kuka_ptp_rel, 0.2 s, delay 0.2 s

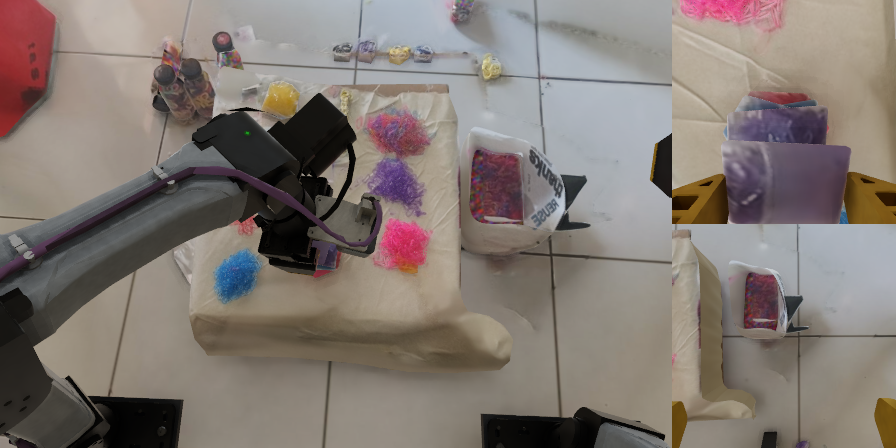R joints -13 78 97 -82 -5 -11, 278 -359 292, 45 -1 -89, -2 -100 0, 93. L joints -43 107 83 -59 11 55, 252 33 84, -5 -22 -97, -99 15 1, 52. Camera 70 -11 716, 31 2 -95, 4 -100 -1

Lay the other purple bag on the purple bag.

L: PTP_REL {A1 0.03, A2 0.72, A3 -0.04, A4 0.74, A5 0.00, A6 0.03}
L: GRIP(48.9)
